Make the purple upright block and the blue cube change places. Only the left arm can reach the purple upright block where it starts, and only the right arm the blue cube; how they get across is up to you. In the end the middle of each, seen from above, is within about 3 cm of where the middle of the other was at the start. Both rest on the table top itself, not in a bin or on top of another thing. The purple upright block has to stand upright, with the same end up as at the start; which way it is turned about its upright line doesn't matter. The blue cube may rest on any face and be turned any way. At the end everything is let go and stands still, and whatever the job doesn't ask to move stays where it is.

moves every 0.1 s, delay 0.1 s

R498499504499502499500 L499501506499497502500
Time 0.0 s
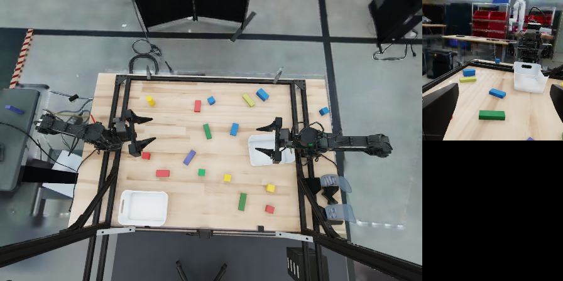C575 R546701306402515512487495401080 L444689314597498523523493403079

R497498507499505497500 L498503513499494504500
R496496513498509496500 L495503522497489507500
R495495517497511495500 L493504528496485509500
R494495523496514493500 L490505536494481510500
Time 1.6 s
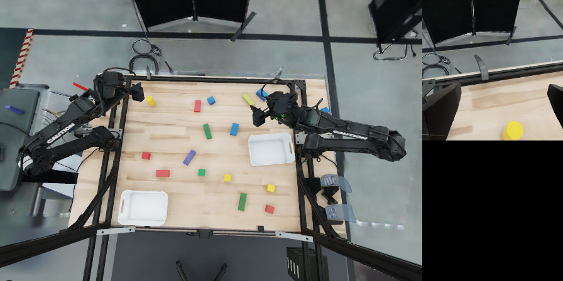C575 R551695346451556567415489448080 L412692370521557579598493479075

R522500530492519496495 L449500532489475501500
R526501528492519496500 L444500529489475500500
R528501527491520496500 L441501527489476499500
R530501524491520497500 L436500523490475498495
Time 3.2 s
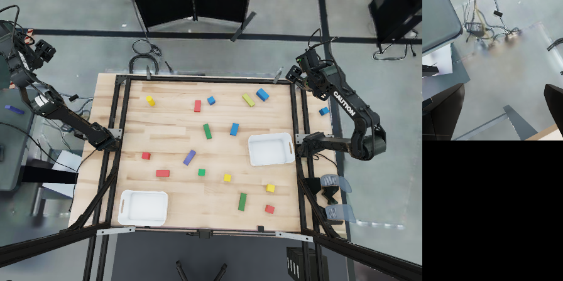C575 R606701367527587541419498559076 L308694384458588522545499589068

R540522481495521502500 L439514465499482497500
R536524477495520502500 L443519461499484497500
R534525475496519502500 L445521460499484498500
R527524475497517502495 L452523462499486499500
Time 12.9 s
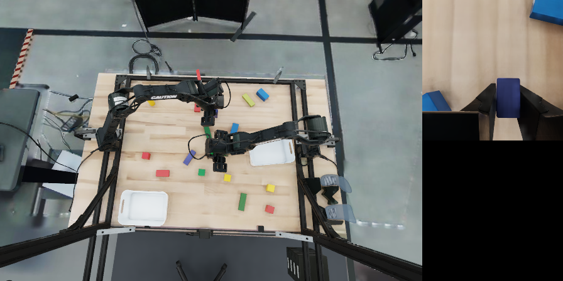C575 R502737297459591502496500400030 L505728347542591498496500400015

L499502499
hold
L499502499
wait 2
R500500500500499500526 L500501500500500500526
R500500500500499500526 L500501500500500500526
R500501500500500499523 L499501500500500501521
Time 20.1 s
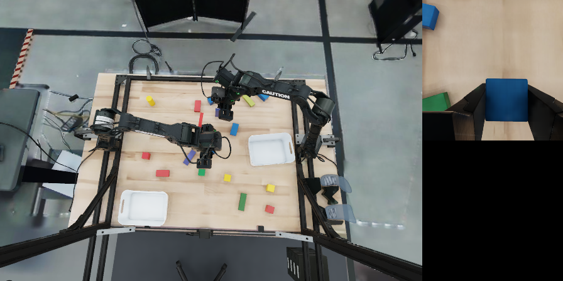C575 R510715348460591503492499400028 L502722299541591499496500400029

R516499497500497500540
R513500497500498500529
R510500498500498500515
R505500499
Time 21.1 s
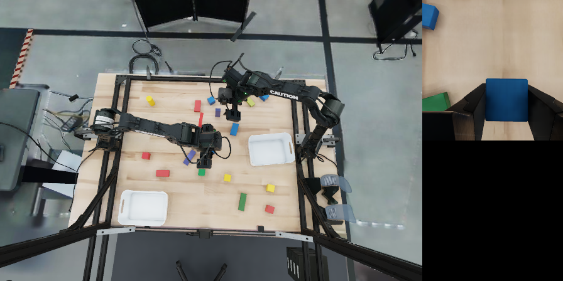C575 R515715347459591501497499400069 L502722299541591499496500400029

R489521500
R488523501
R489522501
R490520500
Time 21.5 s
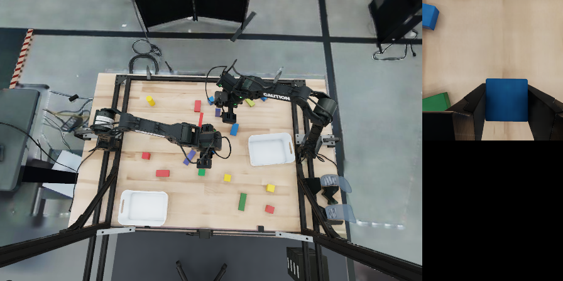C575 R511724347459591501497499400069 L502722299541591499496500400029

R492516500
R494514500
R496510501
R497507501
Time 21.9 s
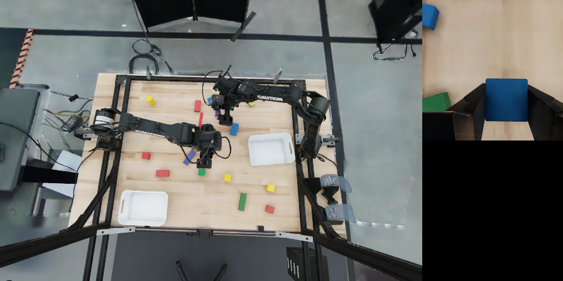C575 R508729347459591501497499400069 L502722299541591499496500400029

R499504500500500500460
R499501500500500500460
R500500500500500500460
R500500501500500500462
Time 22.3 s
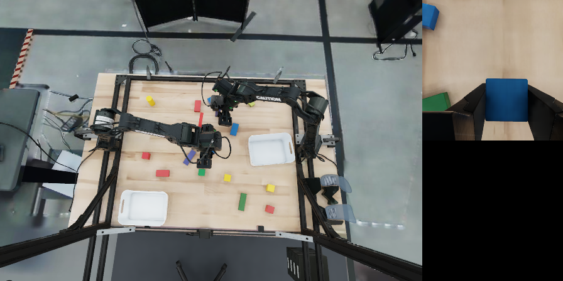C575 R508730347459591501497499400027 L502722299541591499496500400029

R500501501500501500474
R500500500500501500486
R500500500500500500486
R500500500500500500486
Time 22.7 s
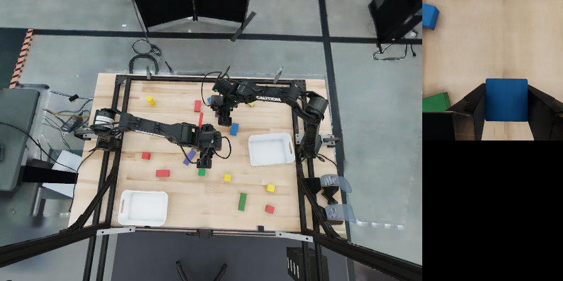C575 R508730347459591501496499400015 L502722299541591499496500400029

R500493501
R500487499
R502477501
R502471502
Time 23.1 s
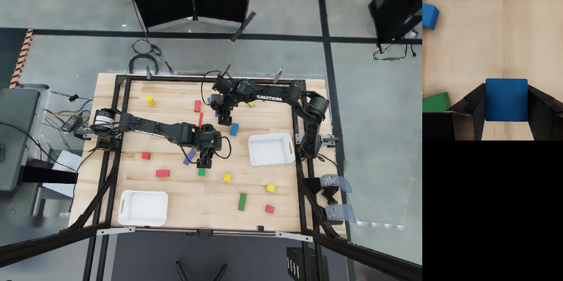C575 R508726347460591501496499400015 L502722299541591499496500400029

R506473504500502500490
R508478506500503500490
R509485507500503500490
R508489506500503500490
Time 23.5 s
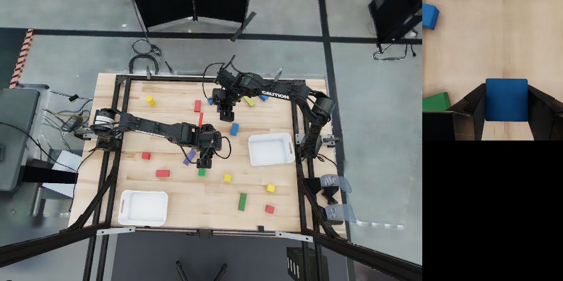C575 R510717348460592501494499400015 L502722299541591499496500400029

R504495503
R501498501
hold
hold
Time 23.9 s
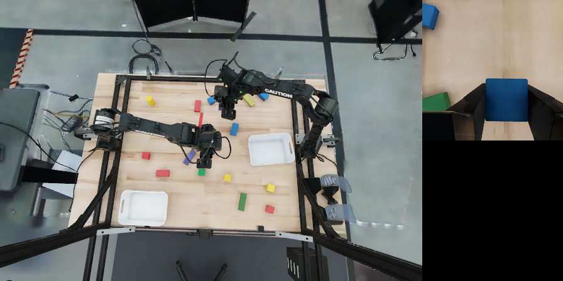C575 R511715350460592502492499400015 L502722299541591499496500400029

R503497503 L496494507500498500490
R507494505500502500490 L493488514500497500490
R512491509500505500490 L486481525500494500490
R515491511500506501490 L481477532500492500490
R521492514500507500490 L472479543500489500490
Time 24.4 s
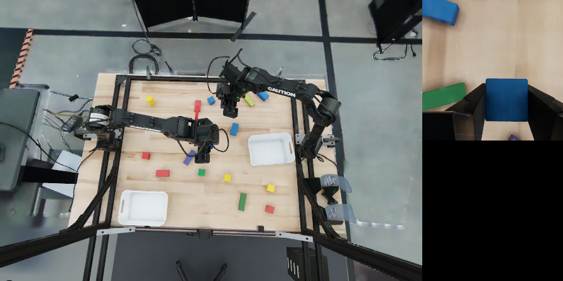C575 R515713353460591504487499401015 L497715308541591502503500400029

R525493516500508500490 L466484551500487500490
R530493518500510500490 L460493555500484501490
R535495520500512500490 L456499555500483501490
R539497521500514500490 L453501552500483500490
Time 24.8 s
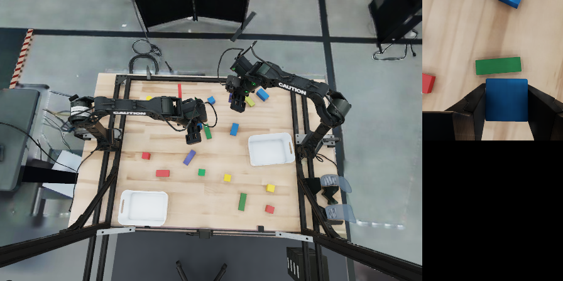C575 R527710359460591510474499404015 L483711330539591510524500403029

R541499520500514500490 L451500550500482500490
R541500518500515500490 L448501548500481500490
R542500517500515500490 L446501546500480500490
R543501516500515500490 L442501543500480500490
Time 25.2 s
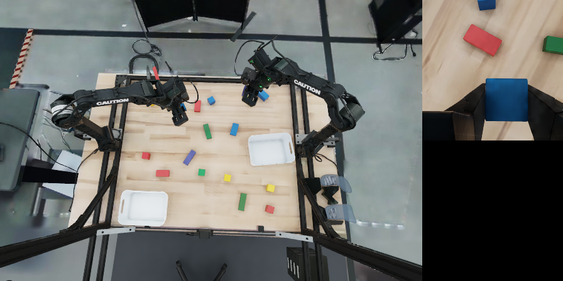C575 R544709366464591518454499411015 L462711350535591520549501413029

R544501514500515500490 L442500540500479500490
R544501512500516500490 L439500536500478500490
R544500510500517500490 L438500534500477500490
R545500508500517500490 L436500531500476500490
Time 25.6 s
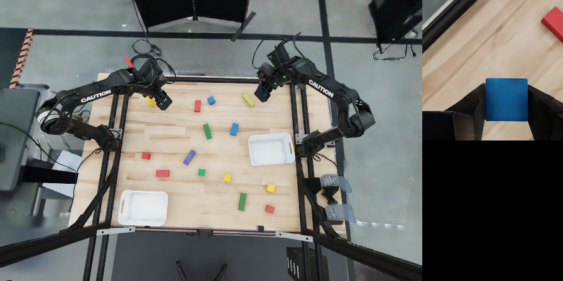C575 R559709370467591524439499421015 L442711364529591529570500429029

R545500507500517500490 L434501529500475500490
R544501504500517500490 L433501526500475500490
R544501503500517500490 L432500523500474500490
R543501500500517500490 L432499521500474500490
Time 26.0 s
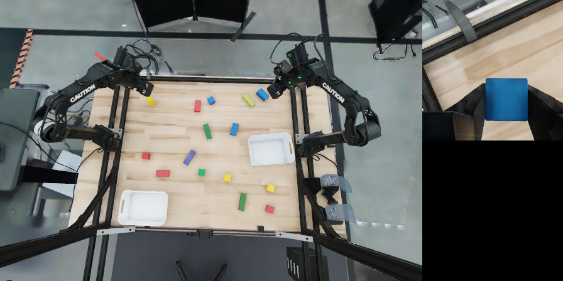C575 R579709372475591532420499440015 L412711377515591538592500461029

R542500499499517500490 L432499519500474500490
R540500497500517500490 L431499516500474500490
R539500496500517500490 L430500514500474500490
R538501495500517500490 L429500512500475500490
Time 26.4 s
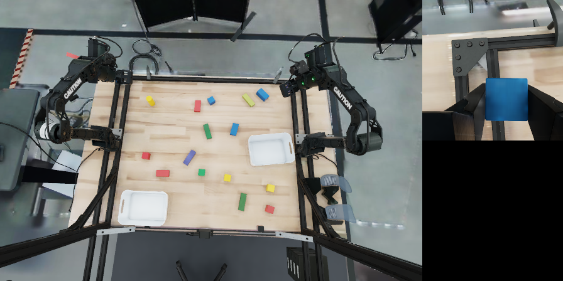C575 R593709371482591537409499458015 L388711384503591541600500493029

R537500494500518500490 L429499510501475500490
R536501492500518500490 L429499506500476500490
R535500491500517500490 L429499503500477500490
R534501490500517500490 L428498499500478500490
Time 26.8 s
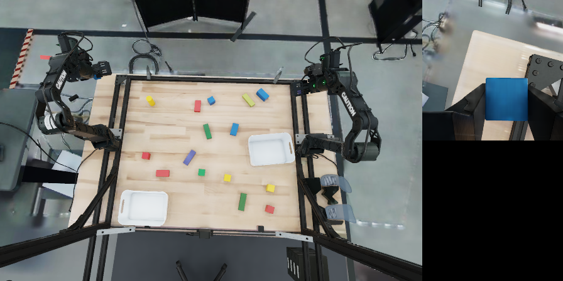C575 R609709368493591540401500484015 L356711388487591539595500531029

R533501489500517500490 L429498497501479500490
R531502489499517500490 L429499493501480500490
R530503489500516500490 L430499490500480500490
R527504488500515500490 L431498486500481500490
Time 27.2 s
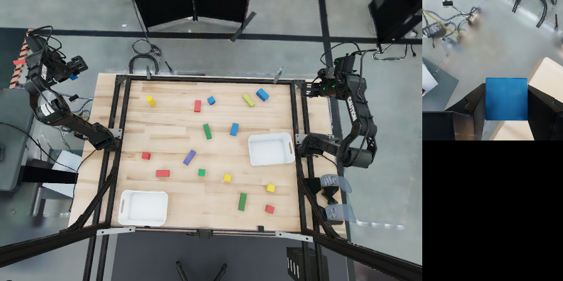C575 R620710364501592540400500504015 L331711387478591535584500554029

R525504488500515500490 L431498483500482500490
R523505489500514500490 L432499478500483500490
R522507489500514500490 L433499475500483501490
R521508490500513500490 L435498472500484501490
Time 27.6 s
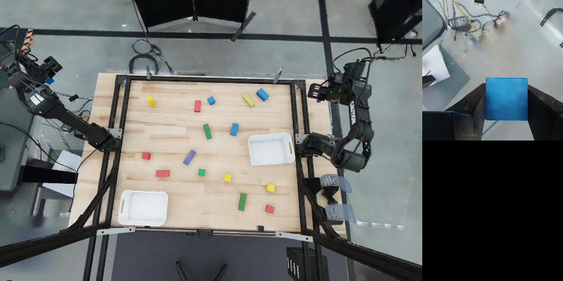C575 R630712358510592539404500526015 L300711379469591527565499576029

R519508490500512500490 L436498469500484500490
R517509490500511500490 L440501467500485500490
R517511490500510500490 L443504466500486500490
R515513492500510500490 L451509467500488500490
